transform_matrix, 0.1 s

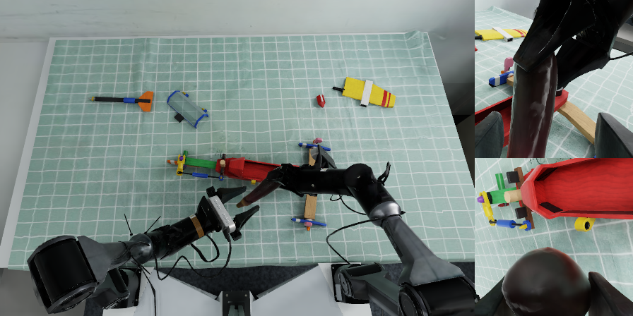R 243 -107 148, 24 70 -67, -23 -63 -74, 41. L 188 -32 156, 45 -88 -16, -86 -48 18, 54. Camera 6 0 928, 36 -1 -93, -2 -100 0
right matrix: 0.941 -0.233 0.244 0.243 -0.337 -0.633 0.697 -0.107 -0.008 -0.739 -0.674 0.148; gripper: 0.041
left matrix: 0.236 -0.860 0.453 0.188 -0.060 -0.479 -0.876 -0.032 0.970 0.179 -0.164 0.156; gripper: 0.054

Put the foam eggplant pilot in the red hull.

right matrix: 0.901 -0.381 0.207 0.263 -0.410 -0.592 0.694 -0.107 -0.142 -0.710 -0.690 0.143; gripper: 0.038
left matrix: 0.096 -0.877 0.470 0.193 -0.086 -0.478 -0.874 -0.003 0.992 0.043 -0.122 0.174
